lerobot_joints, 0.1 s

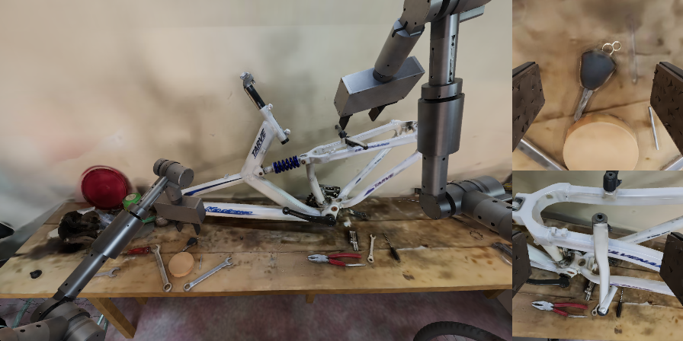R joints 165 -87 -79 -96 2 135 2, 628 -267 482, 57 -12 -81, 13 -96 23, 73. L joints 45 112 -88 -75 -6 104 -19, 603 248 78, 11 -3 -99, -21 -98 0, 61. Torso joints 412. Base. Head 0 35. Camera 77 -1 718, 81 0 -59, 0 -100 -1
{"right_j1.pos": 165.1, "right_j2.pos": -86.7, "right_j3.pos": -79.5, "right_j4.pos": -96.0, "right_j5.pos": 2.2, "right_j6.pos": 134.8, "right_j7.pos": 1.5, "right_grip.pos": 93, "left_j1.pos": 45.1, "left_j2.pos": 112.1, "left_j3.pos": -88.3, "left_j4.pos": -75.1, "left_j5.pos": -5.5, "left_j6.pos": 104.4, "left_j7.pos": -18.9, "left_grip.pos": 78, "t1.pos": 411.6, "forward.pos": 0.0, "left.pos": 0.0, "turn_left.pos": 0.0, "pan.pos": 0.0, "tilt.pos": 35.4}

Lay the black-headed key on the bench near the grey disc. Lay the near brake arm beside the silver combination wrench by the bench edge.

{"right_j1.pos": 162.3, "right_j2.pos": -87.0, "right_j3.pos": -79.0, "right_j4.pos": -96.3, "right_j5.pos": 2.8, "right_j6.pos": 131.9, "right_j7.pos": 1.4, "right_grip.pos": 66, "left_j1.pos": 46.2, "left_j2.pos": 112.3, "left_j3.pos": -87.9, "left_j4.pos": -73.8, "left_j5.pos": -5.2, "left_j6.pos": 102.0, "left_j7.pos": -18.3, "left_grip.pos": 66, "t1.pos": 411.6, "forward.pos": -0.2, "left.pos": 0.0, "turn_left.pos": 0.0, "pan.pos": 0.0, "tilt.pos": 35.3}
